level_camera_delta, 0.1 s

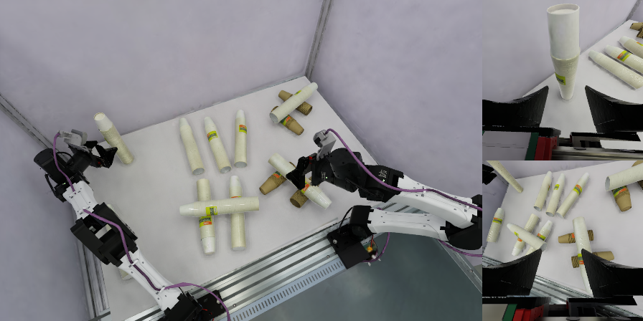R 179 780 433, -63 45 64, 77 28 57, 85. L -491 832 562, 32 13 94, 95 1 -33, 81. Camera 1002, 0 86 51, 100 0 0

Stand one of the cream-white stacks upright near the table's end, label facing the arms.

R500500500500500500500 L511514530495501496499
